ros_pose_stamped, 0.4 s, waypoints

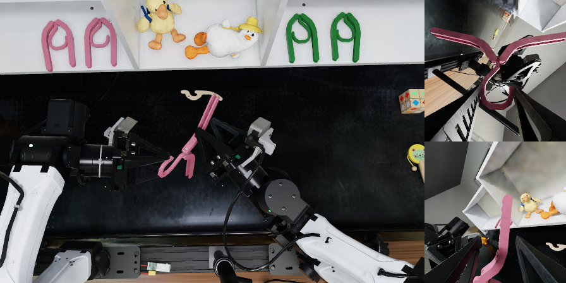R 252 -14 247, 77 63 10, 54 -56 -63, 48. L 190 76 233, -2 -97 -26, 47 -23 85, 46. Camera 67 -9 891, 24 -2 -97, -2 -100 1
right_pose: {position: {x: 0.2517, y: -0.0137, z: 0.2472}, orientation: {x: -0.672, y: 0.000, z: -0.573, w: 0.470}}
right_gripper: {position: 0.0485}
left_pose: {position: {x: 0.1896, y: 0.0759, z: 0.2327}, orientation: {x: 0.770, y: 0.188, z: -0.157, w: 0.590}}
left_gripper: {position: 0.0462}

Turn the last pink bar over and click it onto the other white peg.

right_pose: {position: {x: 0.2363, y: -0.0413, z: 0.2393}, orientation: {x: -0.673, y: -0.037, z: -0.556, w: 0.486}}
right_gripper: {position: 0.0864}
left_pose: {position: {x: 0.1897, y: 0.0829, z: 0.2223}, orientation: {x: 0.787, y: 0.131, z: -0.136, w: 0.587}}
left_gripper: {position: 0.0000}
